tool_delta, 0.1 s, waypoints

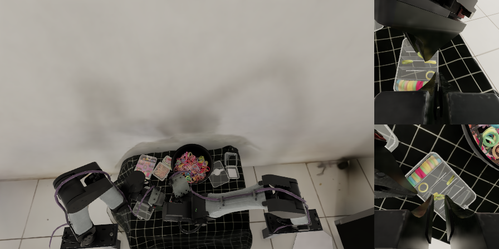R -27 956 227, -28 80 54, 88 -1 47, 17. L -74 967 214, 93 24 -28, -29 -1 -96, 1. Camera 993, -1 84 54, 100 2 0

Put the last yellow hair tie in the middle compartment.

R510498502500504504486 L500500500501500499499
